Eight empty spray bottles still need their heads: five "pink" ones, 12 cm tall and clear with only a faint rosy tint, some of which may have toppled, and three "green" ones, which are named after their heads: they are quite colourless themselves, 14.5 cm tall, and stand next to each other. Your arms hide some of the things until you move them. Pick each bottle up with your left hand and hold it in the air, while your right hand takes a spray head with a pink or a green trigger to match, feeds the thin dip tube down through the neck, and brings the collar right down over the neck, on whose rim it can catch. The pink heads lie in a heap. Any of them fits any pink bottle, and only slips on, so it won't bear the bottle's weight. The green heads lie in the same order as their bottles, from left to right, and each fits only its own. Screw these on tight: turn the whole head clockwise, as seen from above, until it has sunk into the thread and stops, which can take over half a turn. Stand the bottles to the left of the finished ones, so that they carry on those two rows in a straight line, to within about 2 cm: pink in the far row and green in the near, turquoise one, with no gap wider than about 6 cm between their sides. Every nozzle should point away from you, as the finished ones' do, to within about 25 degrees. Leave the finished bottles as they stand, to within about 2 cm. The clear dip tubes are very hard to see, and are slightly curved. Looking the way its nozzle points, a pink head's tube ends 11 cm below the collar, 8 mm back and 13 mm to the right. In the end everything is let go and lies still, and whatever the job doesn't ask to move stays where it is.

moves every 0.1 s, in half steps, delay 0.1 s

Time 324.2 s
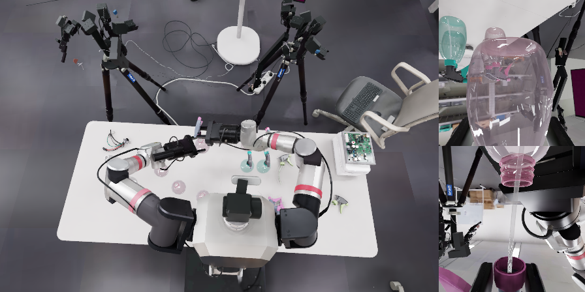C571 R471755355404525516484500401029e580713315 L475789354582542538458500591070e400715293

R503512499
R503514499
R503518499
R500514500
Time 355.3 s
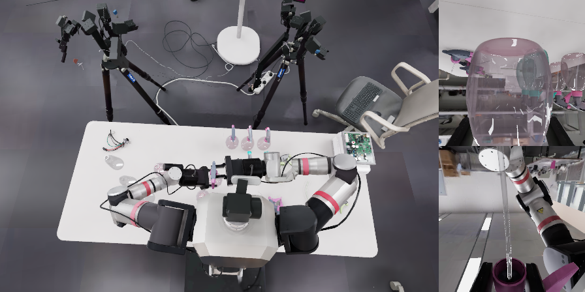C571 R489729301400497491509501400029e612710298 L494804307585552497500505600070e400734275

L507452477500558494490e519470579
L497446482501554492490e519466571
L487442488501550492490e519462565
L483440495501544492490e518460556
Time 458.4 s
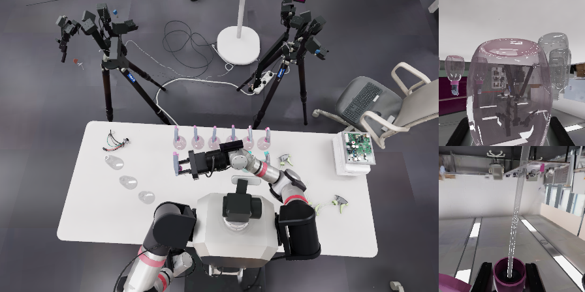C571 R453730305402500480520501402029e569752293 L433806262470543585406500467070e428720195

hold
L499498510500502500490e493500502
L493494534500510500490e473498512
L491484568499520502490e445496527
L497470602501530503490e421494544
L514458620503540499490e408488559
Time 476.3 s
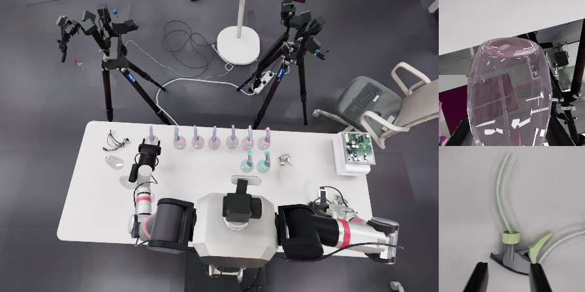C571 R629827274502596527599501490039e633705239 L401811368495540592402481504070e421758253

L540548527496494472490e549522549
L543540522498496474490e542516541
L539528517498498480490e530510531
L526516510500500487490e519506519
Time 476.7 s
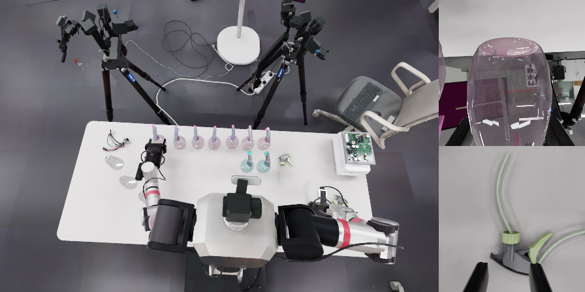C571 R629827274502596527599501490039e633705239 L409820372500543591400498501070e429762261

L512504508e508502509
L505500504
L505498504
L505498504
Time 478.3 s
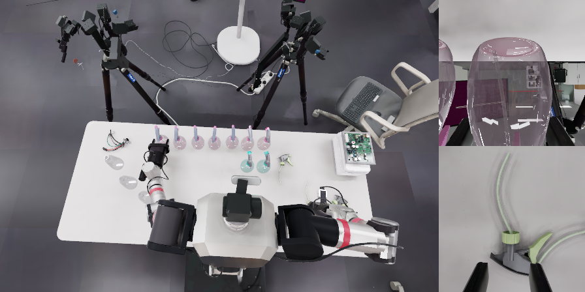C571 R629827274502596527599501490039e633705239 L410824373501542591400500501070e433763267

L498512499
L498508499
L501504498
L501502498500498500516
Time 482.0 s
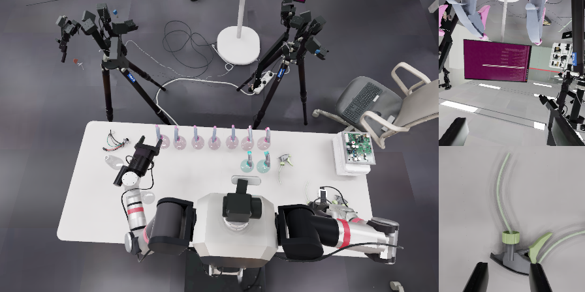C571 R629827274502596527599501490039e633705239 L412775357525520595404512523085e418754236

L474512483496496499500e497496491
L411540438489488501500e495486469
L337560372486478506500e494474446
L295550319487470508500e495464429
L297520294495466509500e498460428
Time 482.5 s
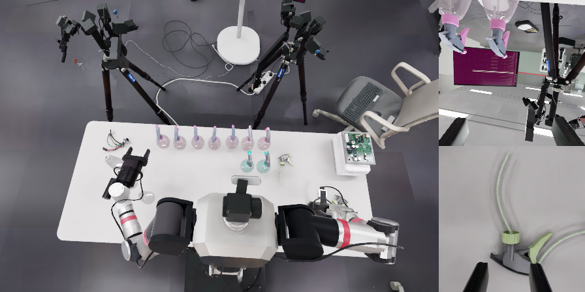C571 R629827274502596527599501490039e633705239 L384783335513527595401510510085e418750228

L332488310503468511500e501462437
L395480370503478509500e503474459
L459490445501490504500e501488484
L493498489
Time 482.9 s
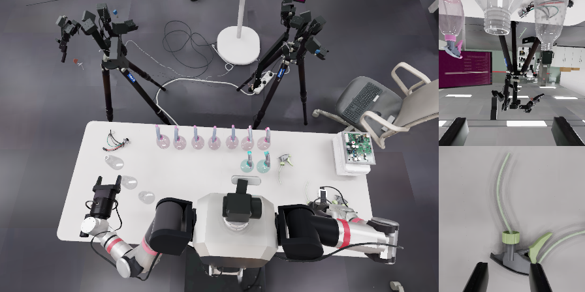C571 R629827274502596527599501490039e633705239 L361781308496526596400504495085e417744219

hold
hold
hold
L502524494496500501500e499502504
L504580480483502501500e496508513
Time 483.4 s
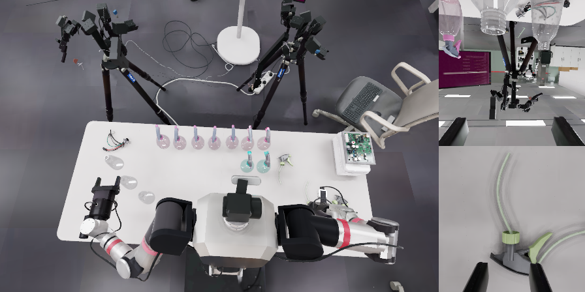C571 R629827274502596527599501490039e633705239 L361783307496527596400504495085e417744220

L512640462470504503500e491512527
L525664449463508503500e490514532
L532650445463510503500e492514531
L525596462476508503500e493510523
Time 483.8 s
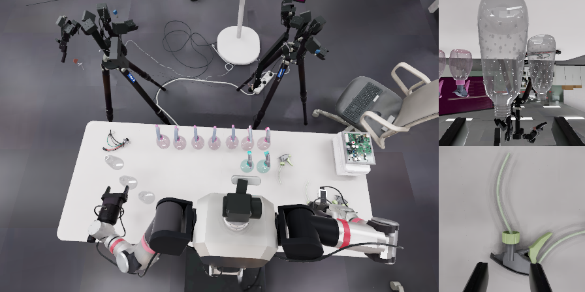C571 R629827274502596527599501490039e633705239 L365813297499550587400500499085e416746223

L511538487492504499500e496504513
L502506501
L501498504
L499498504
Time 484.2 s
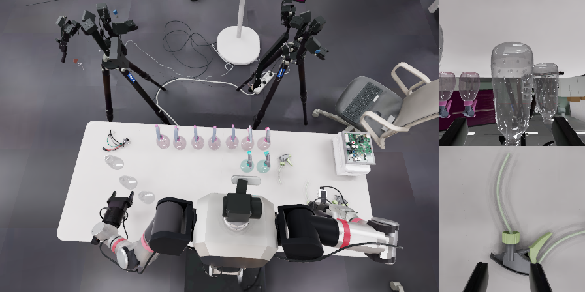C571 R629827274502596527599501490039e633705239 L367818294501553585400500500085e416747226

hold
L499498504
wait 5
R501510503 L499506510
R500520506 L498512520
R499526508 L500516525
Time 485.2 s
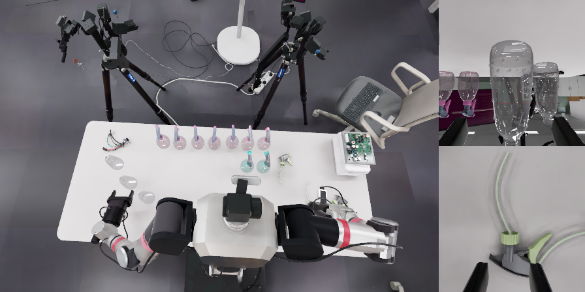C571 R629829275502596527599501490039e633707239 L366819297500552585400501500085e415748228

R499526508501500498500 L501518523
R499524508 L499518523
R500524506 L498518525
R502524507 L500516525
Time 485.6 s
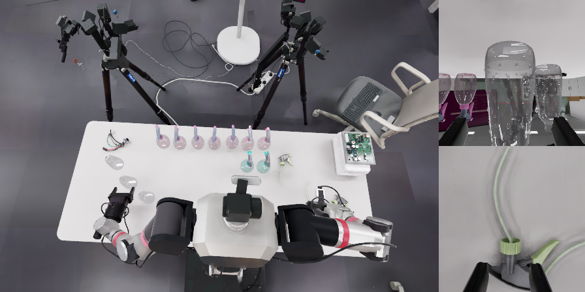C571 R629834276503596528599500490039e632713240 L366822302500552585400500500085e414749233

R501526509498502499500 L502516526
R501524509 L501518523
R501524509 L501518523
R500524506 L502516526
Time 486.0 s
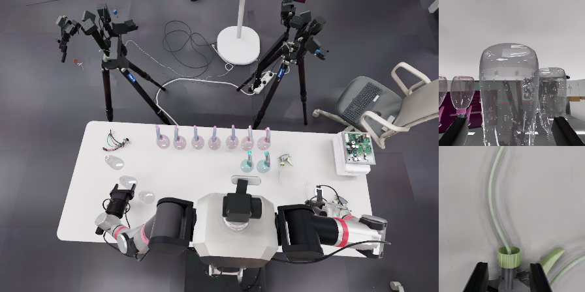C571 R629839278504596527599499489039e631718242 L365825307500552585400500500085e412751240

R499524508 L502516526
R499522508 L503514522
R500520506 L502514520
R501512504 L503508511
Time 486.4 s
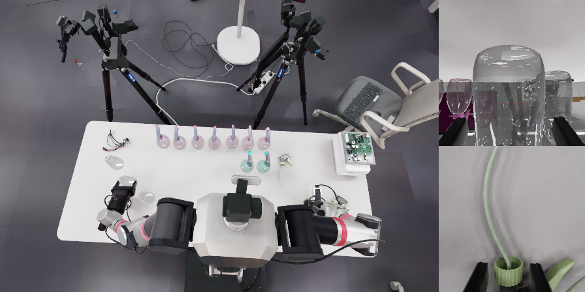C571 R629844279503596527599500489039e630722243 L366828311500553585400500500085e411751247

L501502504
R499500502500500500462 L501502498499500502460
R498500499500500500462 L501504496497500501460
R500500500500500500474 L501502496498502499460
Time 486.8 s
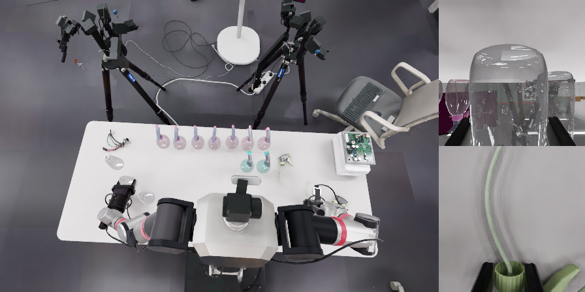C571 R630844279503596527599500489028e629723244 L366828312500552585400500500065e411751249

R500500500500500500474 L502504494498502499460
R500500500500500500474 L500502500500500500460
L502502501500500500460
R494490498 L503490499
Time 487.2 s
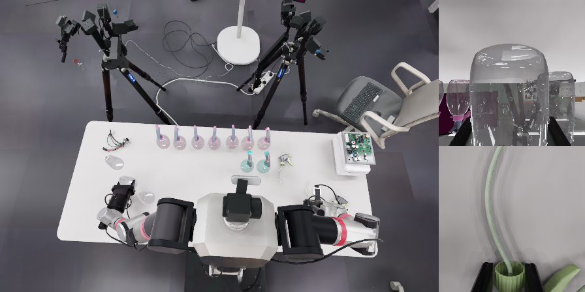C571 R629844279503596527599500489028e630722243 L366828312501553585400500501065e411751247

R489480494 L501480498
R488476492 L499472496
R488478492 L501472498
R486478491 L501472498
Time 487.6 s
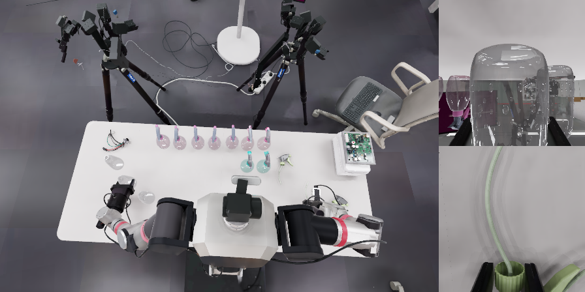C571 R627840278503596527599500489028e631719242 L366823312501553585400500500065e412751240

R488478492 L501472498
R488478492 L501472498
R488478492 L501472496
R488478492 L499472496
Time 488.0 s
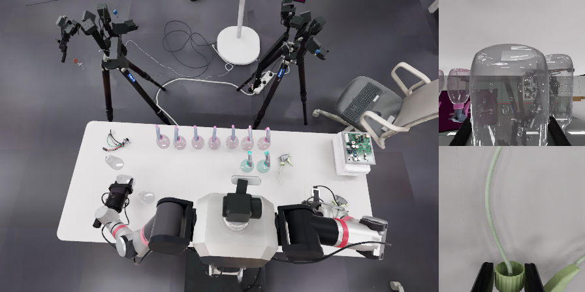C571 R624836276503596527599500489028e631715240 L366817312501553585400500501065e413749234

R488478492 L499472497
R492476493 L501472498
R494476494 L500472500
R499474497 L498472499
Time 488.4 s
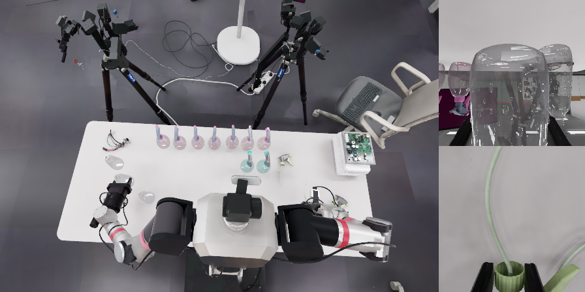C571 R621831275503596527599500489028e632711240 L366812312501553585400501500065e413746229

R500472500 L498470499
R502482501 L499482497
R500494500 L499494497
hold
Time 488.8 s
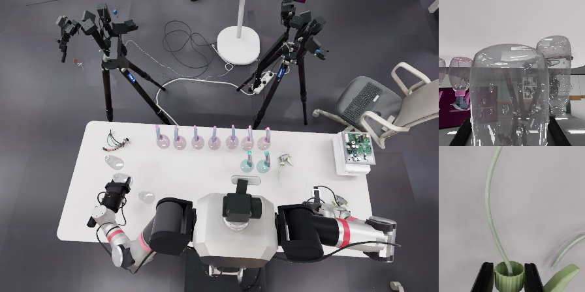C571 R621828275503596527599500489028e633707240 L366809312501553585400500500065e412744226

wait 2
R500500506502508501490e499504497
R493498521503526503490e499510497
R478498535504550508490e497520497
R464494545505568512490e496528499
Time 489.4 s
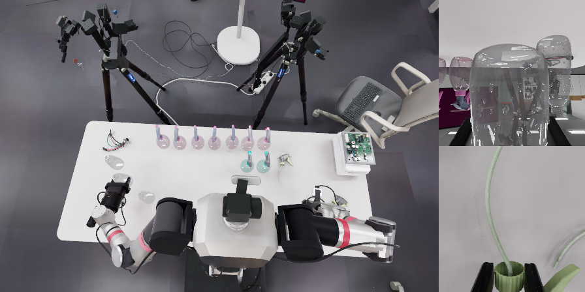C571 R620827278507596527595502469028e632710240 L366808312501553585400500501065e412744226

R453492542500578515490e494534500
R442490530494580519490e493536502
R431486518489574522490e492534504
R432484508488560519490e492530504
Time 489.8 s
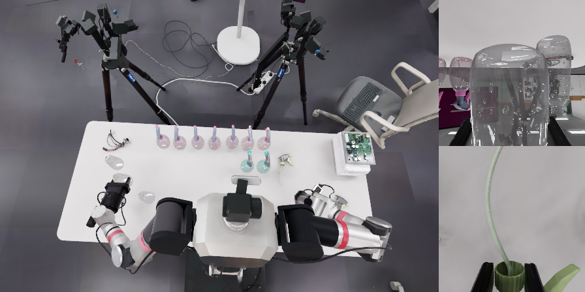C571 R609825284508598517562509422028e631716240 L366808312501553585400500501065e412744226

R441486502489544515490e492524504
R461490498491526510490e495516503
R483494501496510505490e497506501
R495498503
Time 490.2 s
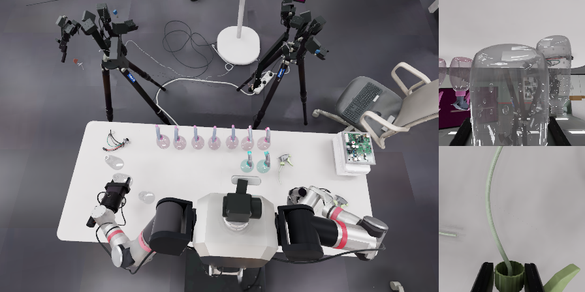C571 R601823284504599510544507410028e630719240 L366808312501553585400500501065e412744226

hold
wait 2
R490502505501504504490e497506501
R462502519501512511490e492522504
R422500540501520523490e484546510
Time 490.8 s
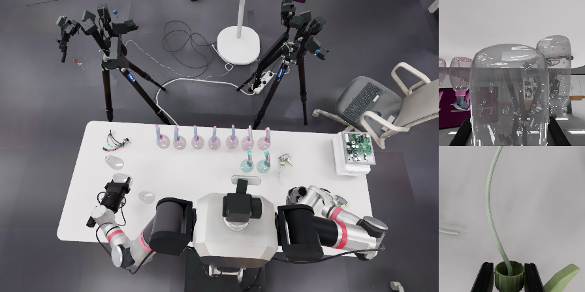C571 R598824285501599510539509409028e629723241 L366808312501553585400500501065e412744226

R380492560499526535490e474564517
R346478575498530546490e464580526
R311454584495528555490e452588539
R287426583490522564490e441590554
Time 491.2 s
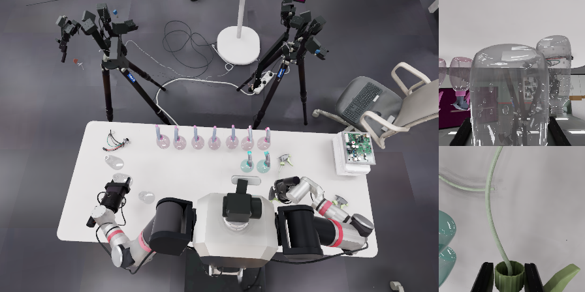C571 R566819298471595510516515402028e621737247 L366808312501553585400500501065e412744226

R270392575488514570490e428586567
R269360558485502573490e417578574
R278332536483490572490e409566582
R303316512482482568490e404550583
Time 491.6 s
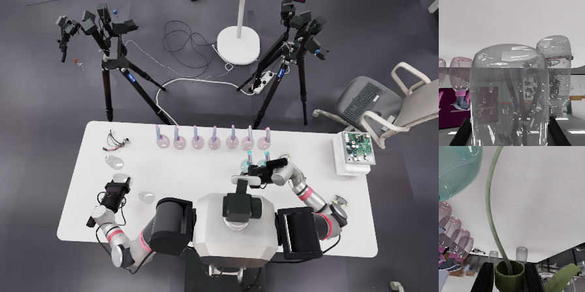C571 R519791310427569501506508400028e606752260 L366808312501553585400500501065e412744226

R334312487485476560490e406536577
R371326469488472551490e413522569
R403350461488470543490e425512558
R438386463492476531490e442504542
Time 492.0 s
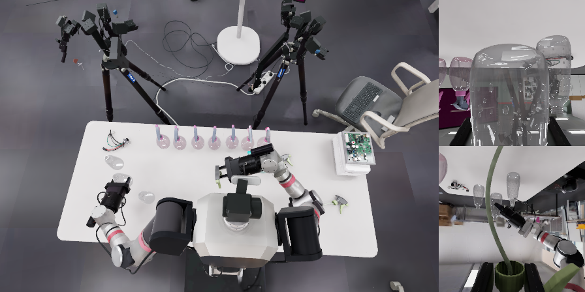C571 R490756304409535478524502403028e590758274 L366808312501553585400500501065e412744226

R467434477497486516490e465502524
R488474490500494506490e486500510
R497494497
hold
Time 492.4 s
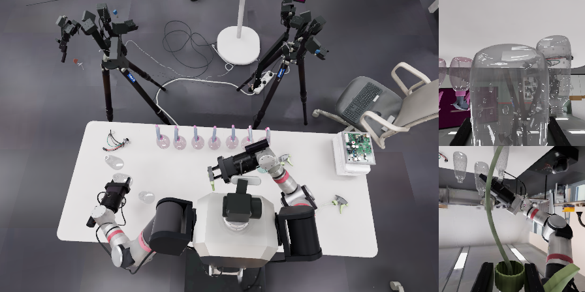C571 R486747302408528472530503405028e584759278 L366808312501553585400500501065e411744227

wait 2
L545502544501518504490e495504517
L644504626502560513490e481510553
L727496676508592521490e473514586
L699486633511580518490e478510575
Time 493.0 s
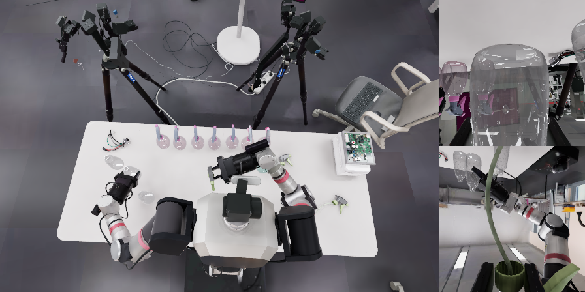C571 R486747302408528472530503405028e584759278 L391809332527553581408490537065e409745233

L592492553506536508490e491504535
L520500511502508501490
hold
L503498503
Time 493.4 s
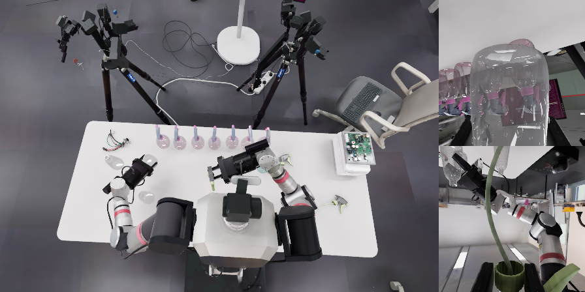C571 R486747302408528472530503405028e584759278 L402808337538552577415486551065e407746240

L503496505
L503498505
L503498503
hold
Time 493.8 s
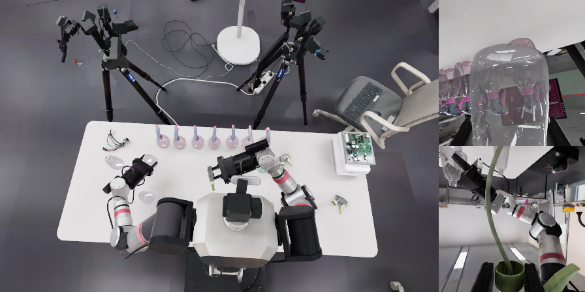C571 R486747302408528472530503405028e584759278 L403808338538552577415486551065e408746240

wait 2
L527504502498508499490e501502504
L601510505496530494490e503508516
L695514500495560490490e508516534
L759510478493584489490e511522550
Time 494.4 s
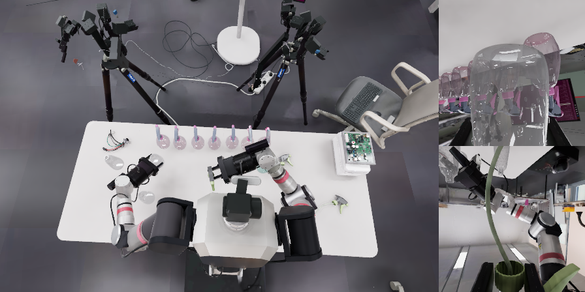C571 R486747302408528472530503405028e584759278 L423810338555552565427491568065e409748244

L780502438492598491490e515522557
L765492400494604494490e518522562
L724490372493602496490e518518560
L666488368496590501490e518514556
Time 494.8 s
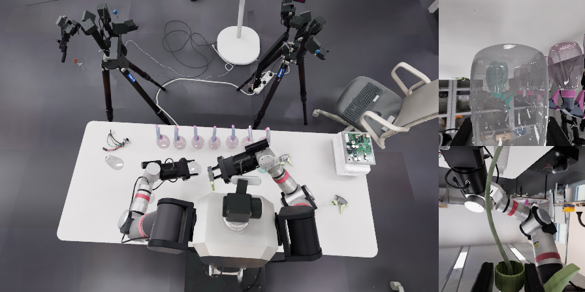C571 R486747302408528472530503405028e584759278 L476810318586551508491499600065e412752254

L609490388499572504490e514510542
L559494428499544502490e509506526
L521498473500516500490e503502509
L502500492
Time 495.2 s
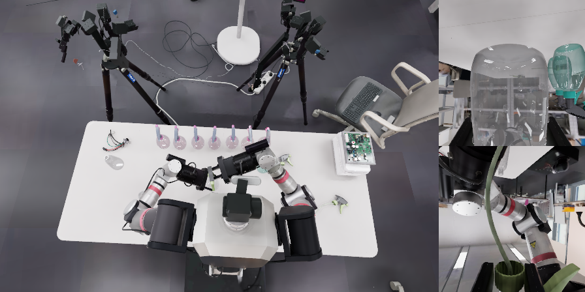C571 R486747302408528472530503405028e584759278 L491808302583551479524500597065e414754261

hold
hold
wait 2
R502508501
R502516501
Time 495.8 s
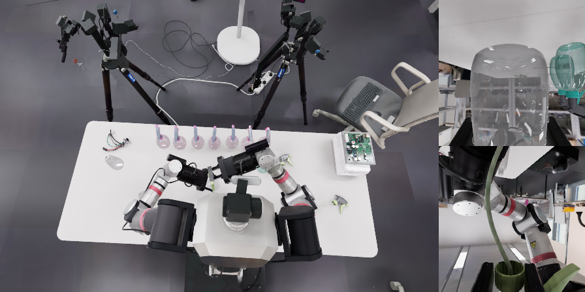C571 R486748302408528472530503405028e584759277 L491808302583551479525500597065e414754261

R503518499
R501518498498502499490
R500518500
R500520500
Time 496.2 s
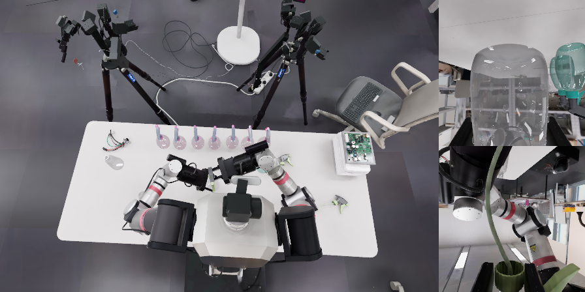C571 R487751301408528473529502404028e584760275 L491808302583551479525500597065e414753261

R501520498
R501520496
R502522492
R501524490
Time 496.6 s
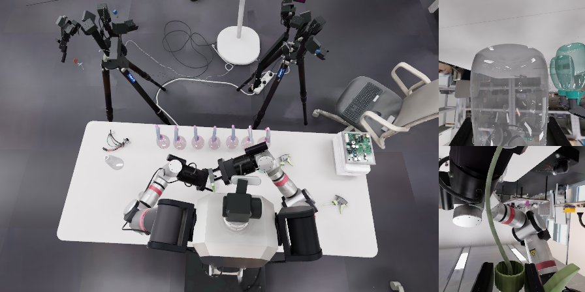C571 R487756301408528473529503404028e584761273 L491808302583551479525500597065e414753261

R502526488
R501526490
R502528492
R502528492
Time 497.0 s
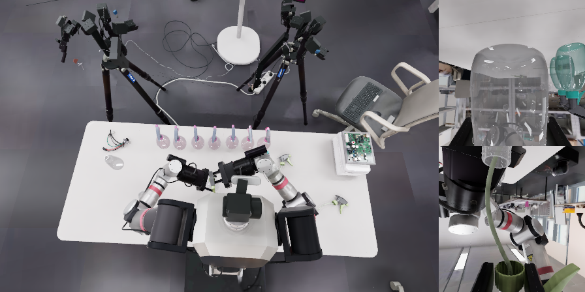C571 R487761299408528473529503404028e585762269 L491808302583551479525500597065e414753261

R502528494
R502526494
R501516496
R499514497
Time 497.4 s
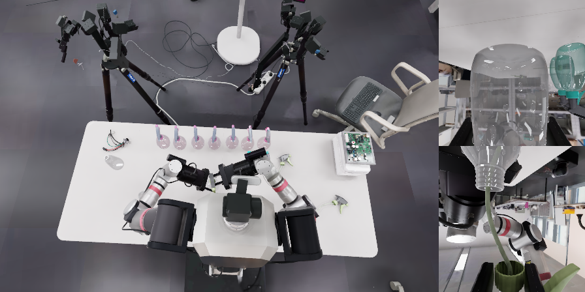C571 R488766297408528473529502404028e585763267 L491808302583551479525500597065e414753261

R500518500
R500518500
R499516502
R497514501
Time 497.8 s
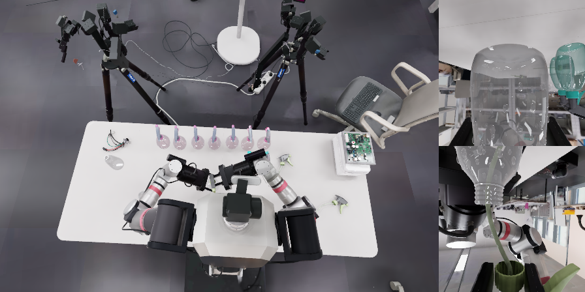C571 R488769298408528473529503404028e585763266 L491808302583551479525500597065e414753261

R498512499
R498510499
R499510502
R499510502
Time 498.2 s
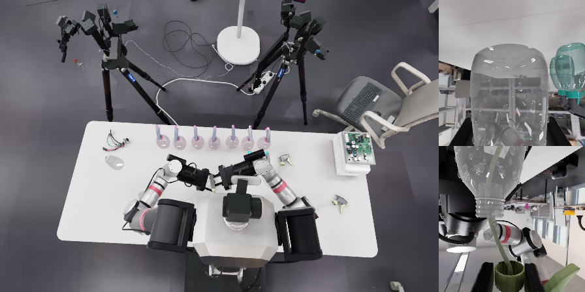C571 R487772298408528473529502404028e584763265 L491808302583551479525500597065e414753261

R499508502
R500508500
R498506499
R498506499
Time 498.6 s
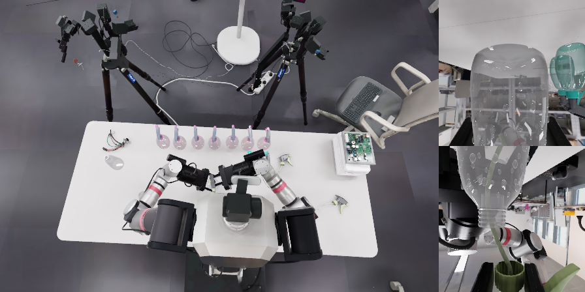C571 R487774298408528473529502404028e584763265 L491808302583551479525500597065e414753261

R499504502
R499504502
R497504501
R497504501
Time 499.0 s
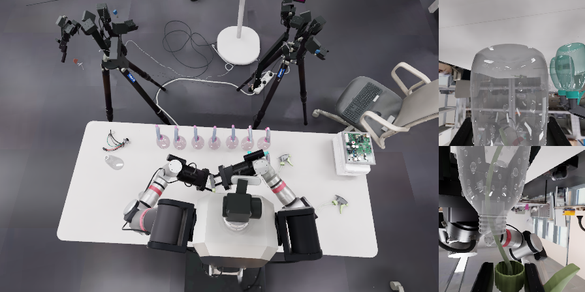C571 R487775299408528473529502404028e584763265 L491808302583551479525500597065e414753261

R499504502
R499502502
R499502502
R497504501
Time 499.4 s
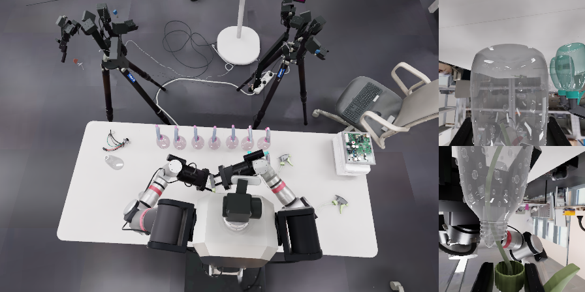C571 R487776299408528473529502404028e584764265 L491808302583551479525500597065e414753261

R497504501
R499502502
R499502502
hold
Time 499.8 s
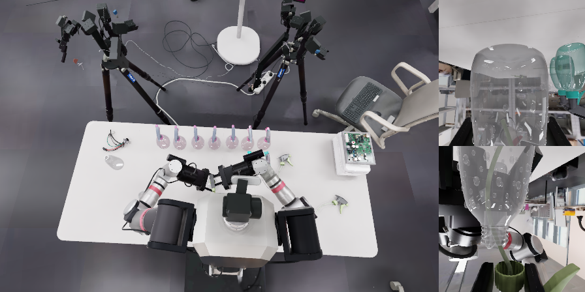C571 R487777299408528473529502404028e583764265 L491808302583551479525500597065e414753261

hold
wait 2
R498504506
R497510510
R498508508
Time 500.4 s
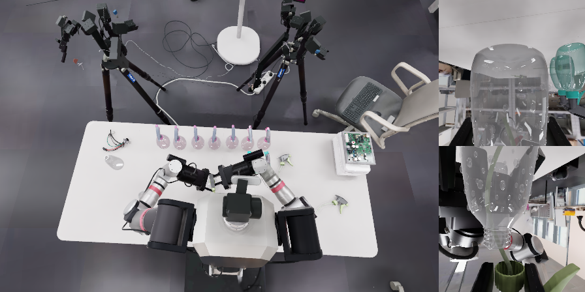C571 R487778300408528473529502404028e583764266 L491808302583551479525500597065e414753261

R498508508
R499510508
R499510508
R498508506
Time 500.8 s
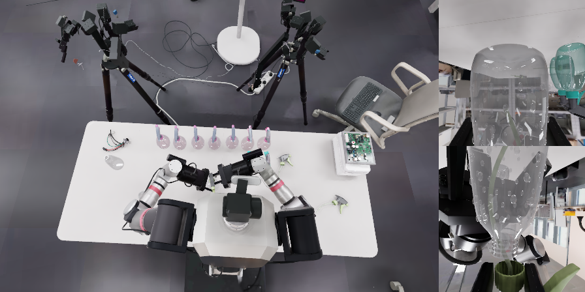C571 R487780302408528473529502404028e582764267 L491808302583551479525500597065e414753261

R498508506
R500508506
R501506504e507496511
R499506502e508496509
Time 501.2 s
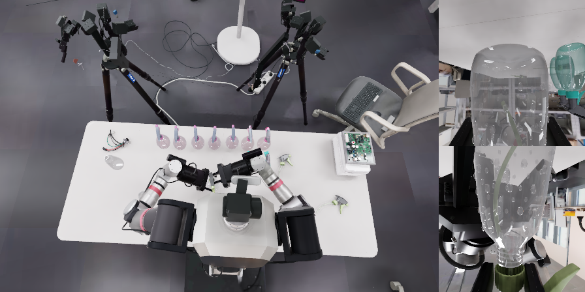C571 R486781303408527473529502404028e581763267 L491808302583551479525500597065e414753261

R502508501
R502508501
R502506501
R500506500
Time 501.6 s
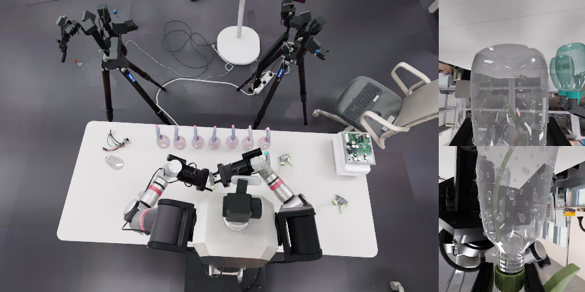C571 R486783303408528473529502404028e582763268 L491808302583552479525500597065e414753261

R500508500
R500508500
R500506500
R500504500
